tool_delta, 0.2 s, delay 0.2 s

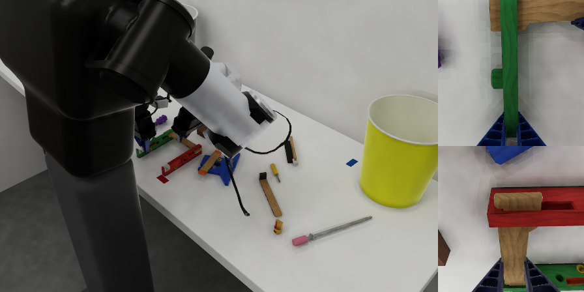R -115 793 1040, -25 94 24, -69 0 -72, 22. L -225 805 1008, 12 99 12, 72 0 -70, 12. Camera 822, -1 62 78, 100 1 0

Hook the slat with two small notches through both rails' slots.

R500500500500500500515 L500500500500500500515
